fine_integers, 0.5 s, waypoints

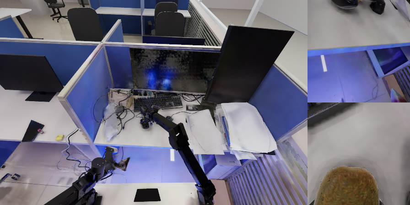R 532 -55 14, 55 -28 -79, -43 -90 3, 43. L 200 148 85, 69 -57 -45, -41 -82 40, 88. Camera -120 -9 893, 69 -3 -72, -2 -100 3
53227,-5489,1411,27562,-6093,9398,4337,19966,14805,8510,22590,-2467,11787,8780

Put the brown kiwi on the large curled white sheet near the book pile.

53348,-5374,1798,27590,-6113,9421,3661,19970,14804,8517,22588,-2467,11790,8780
